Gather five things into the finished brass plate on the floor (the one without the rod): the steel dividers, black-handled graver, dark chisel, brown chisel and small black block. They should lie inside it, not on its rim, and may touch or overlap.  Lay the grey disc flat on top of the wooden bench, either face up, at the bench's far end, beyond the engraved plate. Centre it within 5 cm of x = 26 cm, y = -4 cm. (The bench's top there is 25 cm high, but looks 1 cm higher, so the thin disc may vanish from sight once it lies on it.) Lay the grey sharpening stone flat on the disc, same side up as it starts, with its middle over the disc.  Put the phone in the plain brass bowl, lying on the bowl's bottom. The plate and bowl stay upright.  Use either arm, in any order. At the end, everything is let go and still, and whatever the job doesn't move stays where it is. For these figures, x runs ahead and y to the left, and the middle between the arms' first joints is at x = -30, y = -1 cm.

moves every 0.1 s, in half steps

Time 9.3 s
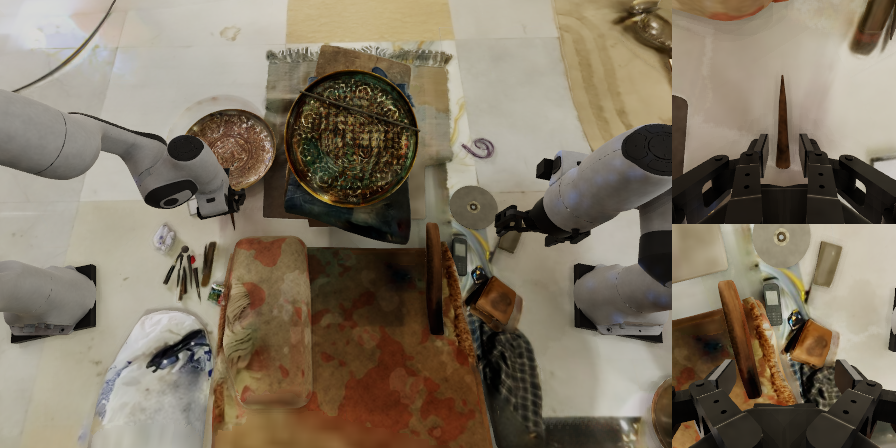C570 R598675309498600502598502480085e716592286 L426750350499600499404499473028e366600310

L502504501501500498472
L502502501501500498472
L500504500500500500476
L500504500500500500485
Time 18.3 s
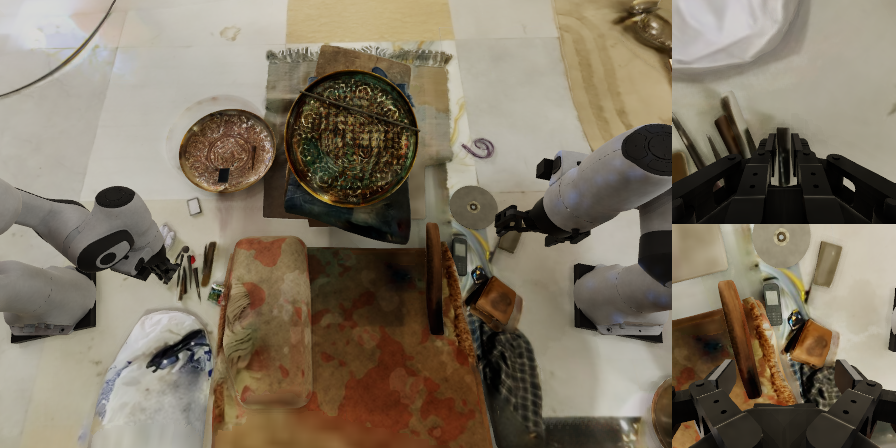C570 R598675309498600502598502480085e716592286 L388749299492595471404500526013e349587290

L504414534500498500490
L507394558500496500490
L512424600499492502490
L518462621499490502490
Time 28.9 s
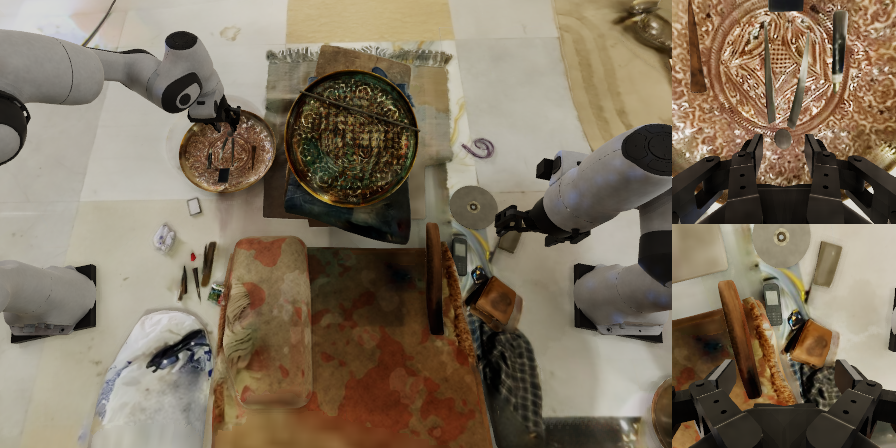C570 R598675309498600502598502480085e716592286 L417739412500600499400500496037e362611331

L490432406
L485462372502494501487
L485488369502490501487
L481508367502490501490
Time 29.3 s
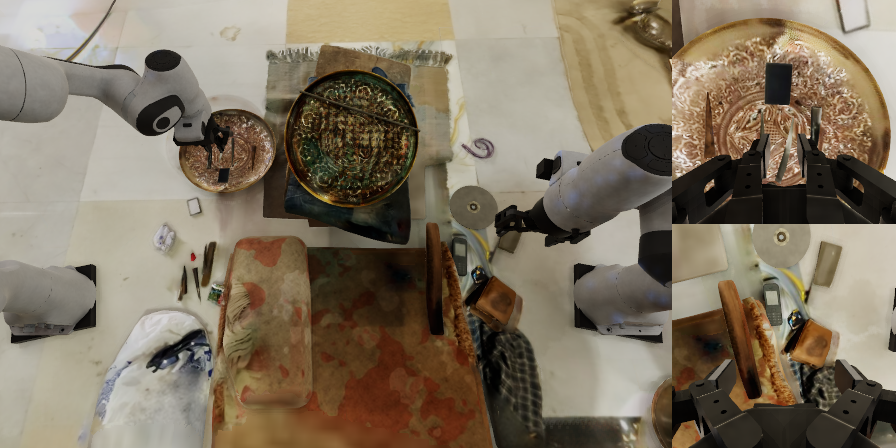C570 R598675309498600502598502480085e716592286 L414732387500600499400499491024e356598316

L484504371502492501500
L485496369503492499500
L486498367501492498500
L485500369501490498500
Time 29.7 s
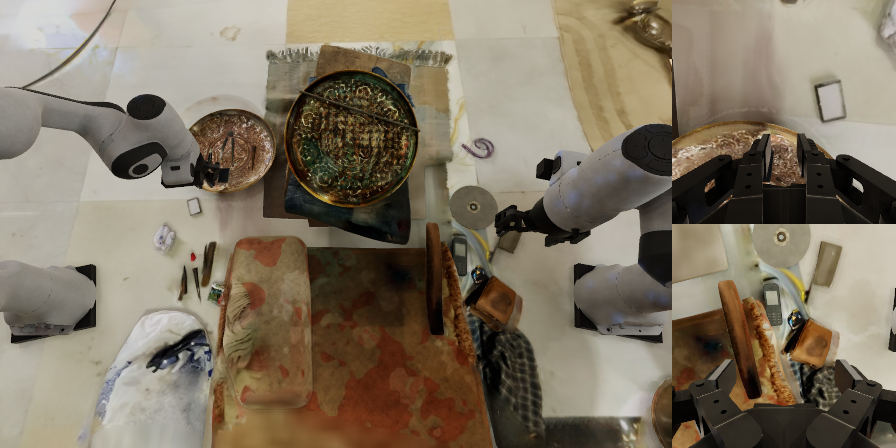C570 R598675309498600502598502480085e716592286 L411732359500600499401500485024e350590303

L485500369500490500500
L487498368502492501500
L487500368502492501500
L486500370503490499500
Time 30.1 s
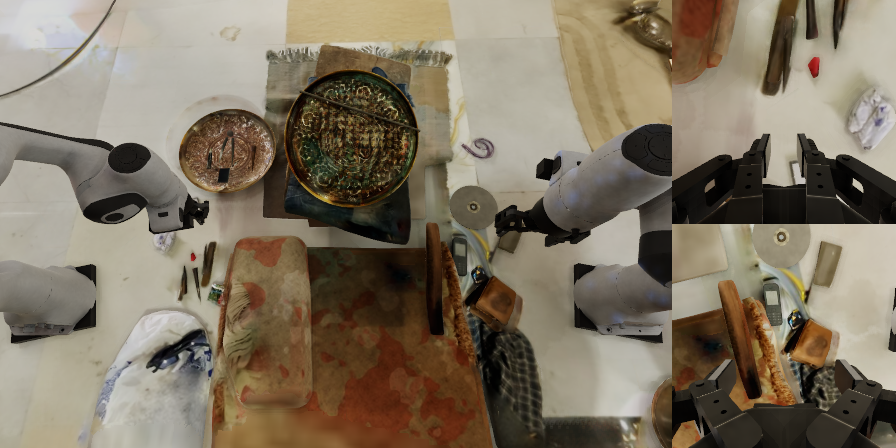C570 R598675309498600502598502480085e716592286 L408733331499600499402499478024e343586291

L486502370501490498500
L489522382501492498500
L492540398500492500500
L497548442500492500500
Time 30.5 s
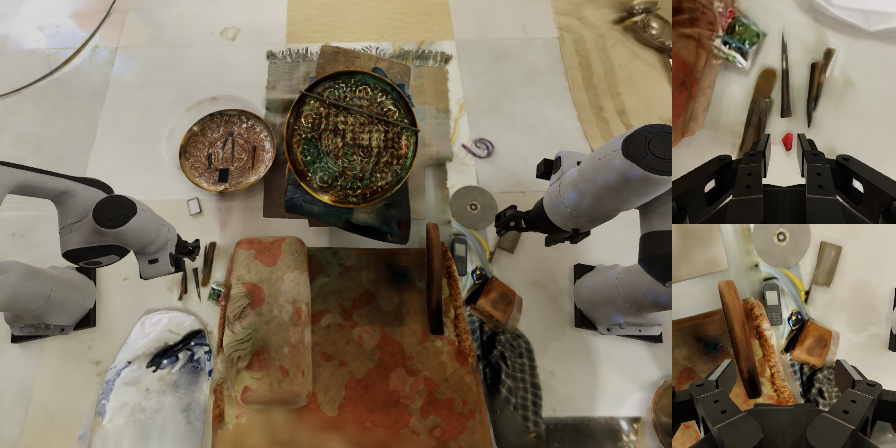C570 R598675309498600502598502480085e716592286 L406738307499600500404499472024e341585285

L501544473
L503522499
L502508501
L504496502
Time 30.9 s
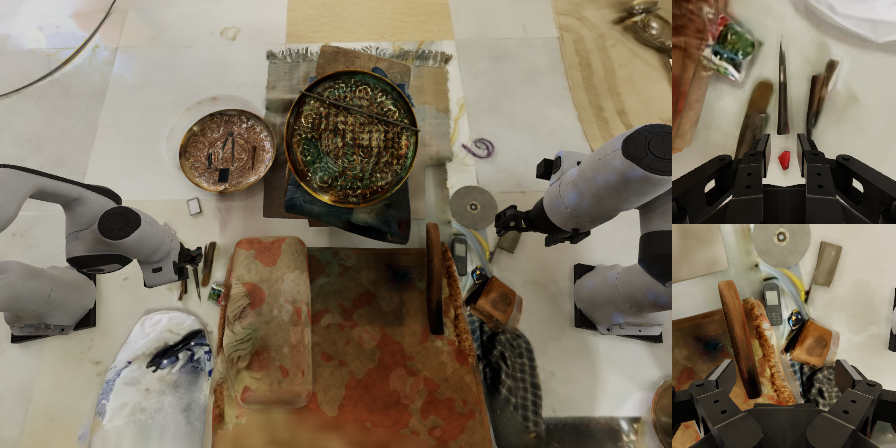C570 R598675309498600502598502480085e716592286 L406742306500600500404500471024e347587288

hold
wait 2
L507500479500498500494
L513502459500498500494
L524506427
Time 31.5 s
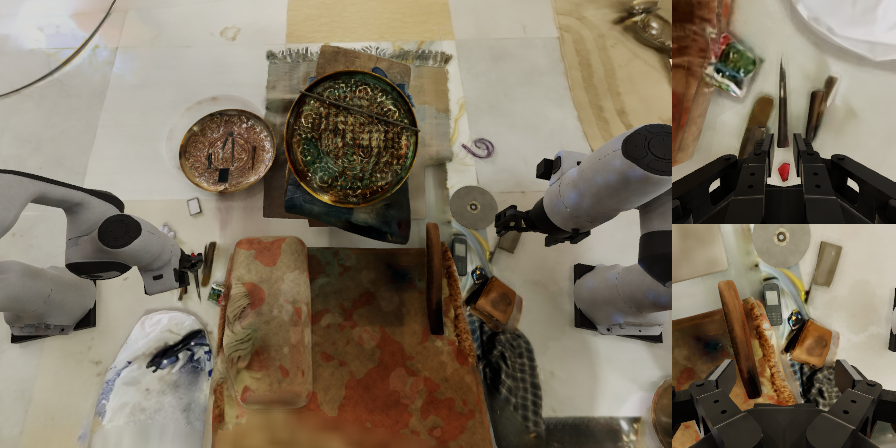C570 R598675309498600502598502480085e716592286 L408742300499600500404499471018e347587287

L530508411
L525524434
L514536466
L503542499
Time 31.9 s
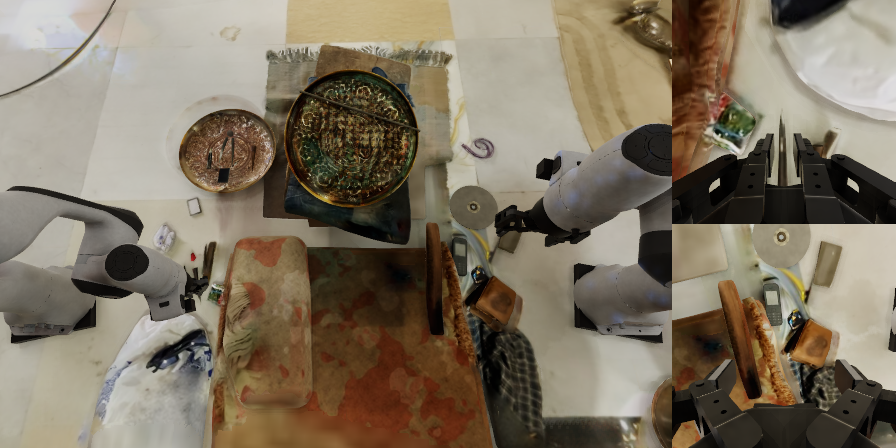C570 R598675309498600502598502480085e716592286 L411747288499600500404499471018e354589287

L504534502
L504518497
L503508499
L502504501498500499482
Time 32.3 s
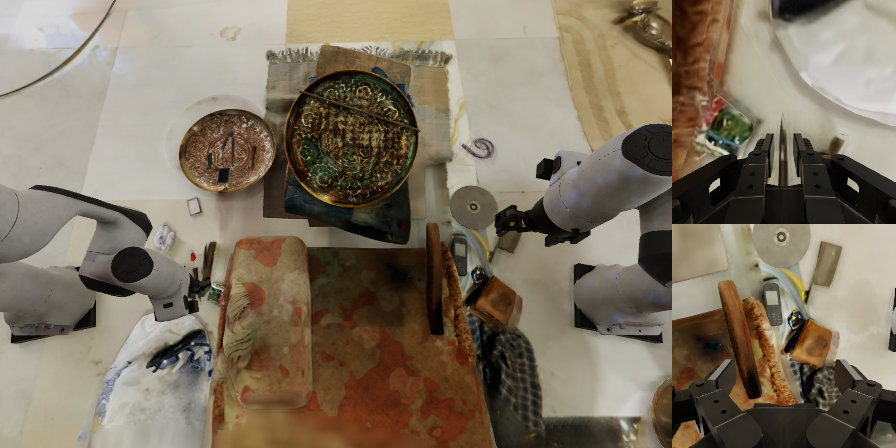C570 R598675309498600502598502480085e716592286 L411750288499600500404499471018e359591289

L502504501498500499482
L501504498498500499485
L499504497500500500493
L499504497500500500493
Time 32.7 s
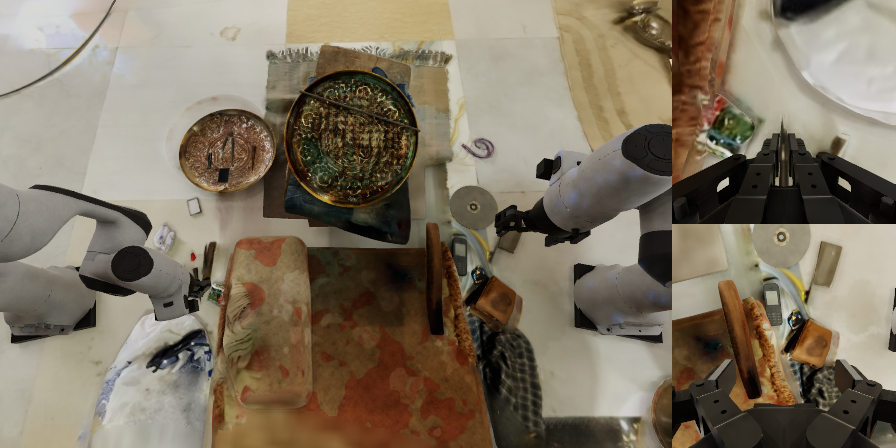C570 R598675309498600502598502480085e716592286 L411750288500600500404500471007e359591289

L499504497500500500493
L500504500
L500504500
L500504500
L500504500
L500504500
L500504500
L500504500
L500504500
L497484501
L495464502
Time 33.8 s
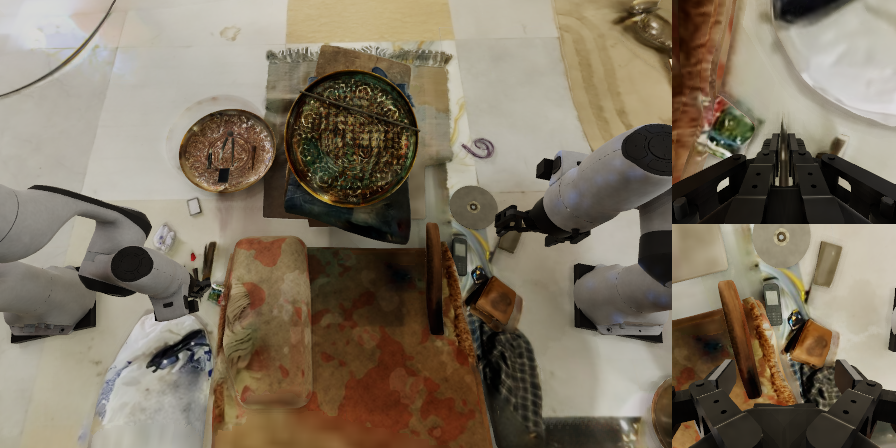C570 R598675309498600502598502480085e716592286 L411749288500600499404500470007e356590288

L496424516
L499400527
L509416568500506500493
L515448602499510502493
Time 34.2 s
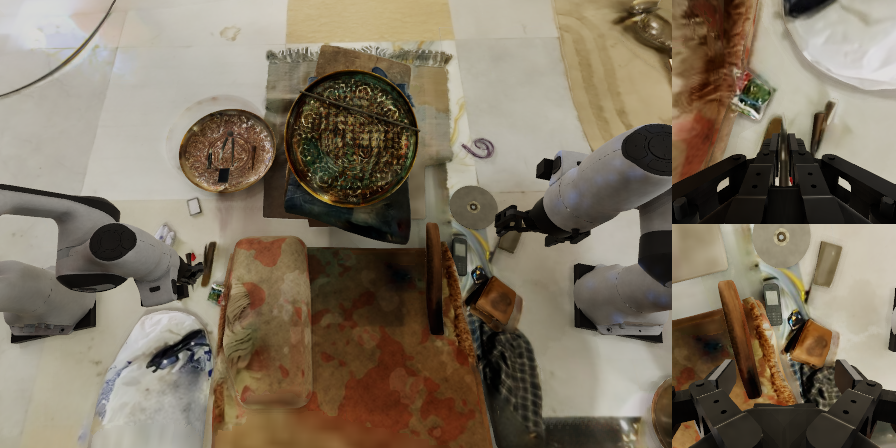C570 R598675309498600502598502480085e716592286 L412732298500600500404500473007e338585280

L519486633499508502493
L523498631499510502493
L526502621500510500493
L524500624499510502493
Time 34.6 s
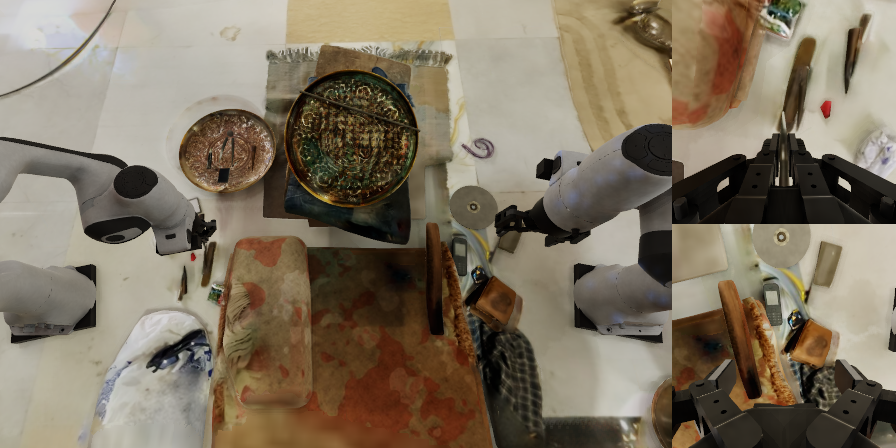C570 R598675309498600502598502480085e716592286 L417731325500600500402500479007e344586290

L524498629500510500493
L524498627500510500493
L524500624500510500493
L523500626499510502493
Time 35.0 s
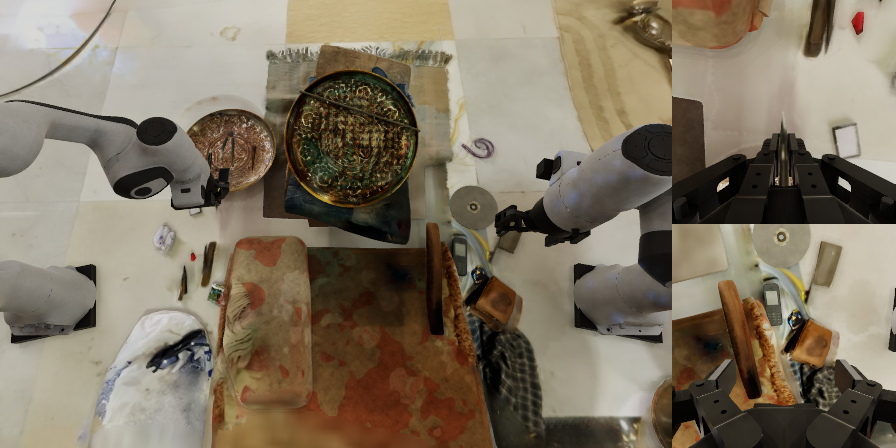C570 R598675309498600502598502480085e716592286 L421731352500600500401500486007e352591302

L524498629499510502493
L524498627499510502493
L525502625499510502493
L525506625500508500493
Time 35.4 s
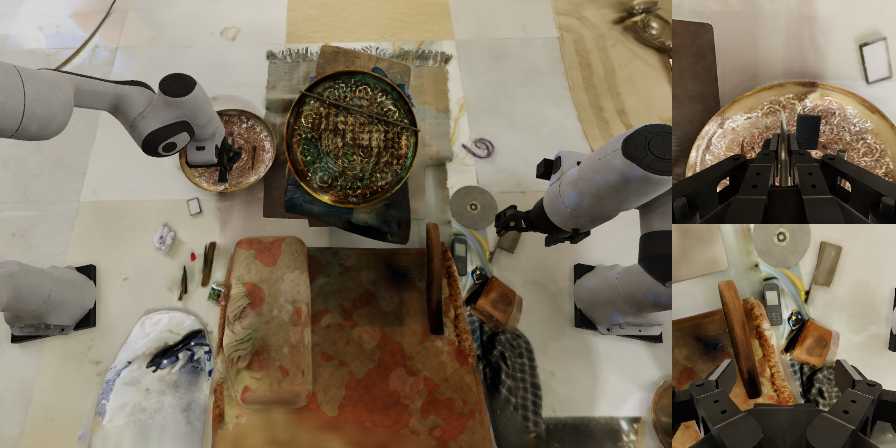C570 R598675309498600502598502480085e716592286 L426731378500600500400500493007e359598314

L522530607500506500493
L517552586500506500493
L512560545
L508548523
